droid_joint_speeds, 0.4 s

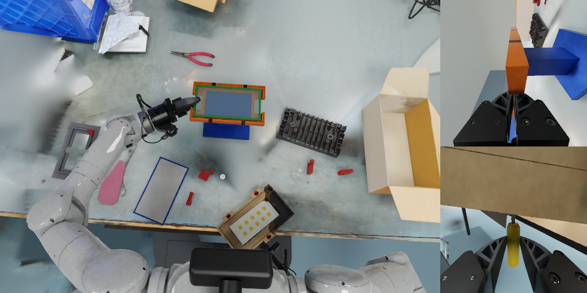R joints -78 -37 -28 -97 -2 -33 -67, 118 -76 -67, 73 65 -22, 68 -72 13, 22. L joints 49 -38 -28 -73 42 -40 27, 537 117 163, 48 -88 0, 0 0 -100, 3. Camera 99 18 1038, 31 2 -95, 5 -100 0

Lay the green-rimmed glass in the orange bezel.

[0.00, 0.00, 0.00, 0.00, 0.00, 0.00, 0.00, 1.00, 0.02, -0.01, 0.00, 0.02, 0.02, 0.01, 0.03, 0.80]
